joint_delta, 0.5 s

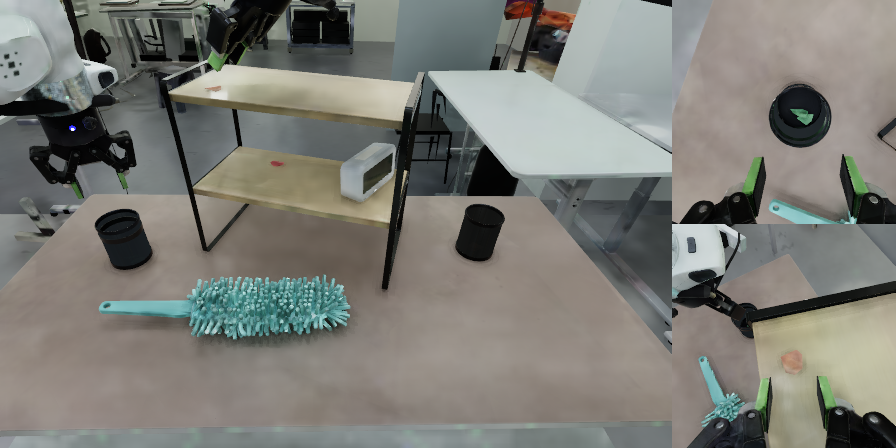R joints 28 15 15 -81 14 131 -26, 547 143 534, 28 57 -77, 90 -44 1, 42. L joints -18 -17 12 -134 13 127 -40, 502 386 324, 19 10 -98, 49 -87 0, 65. Camera -74 -9 674, 80 -3 -60, -3 -100 2

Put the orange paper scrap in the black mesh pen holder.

R502515502518504498493501
